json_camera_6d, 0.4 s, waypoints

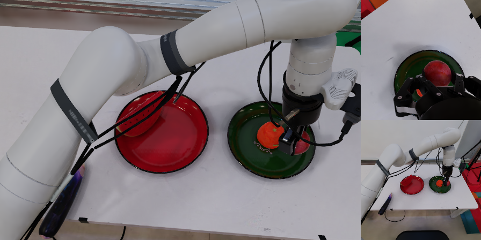R 268 51 785, 17 60 78, -59 70 -40, 59. Camera 801, 0 -50 -87
{"arm": {"position": [0.268, 0.051, 0.785], "rotation": [0.788, 0.395, -0.472, -0.591, 0.700, -0.401], "gripper": 0.059}}

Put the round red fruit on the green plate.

{"arm": {"position": [0.268, 0.078, 0.829], "rotation": [0.787, 0.395, -0.473, -0.592, 0.699, -0.401], "gripper": 0.018}}
